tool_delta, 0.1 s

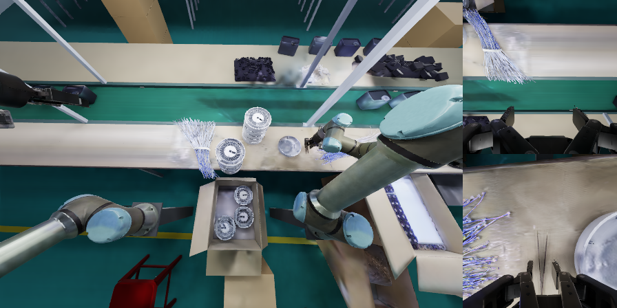R 552 841 381, 0 100 0, -99 0 13, 31. L -510 335 303, 1 88 48, -100 0 2, 88. Camera 869, 0 93 36, 100 0 0

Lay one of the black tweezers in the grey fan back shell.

R501500514500500500499 L500500500
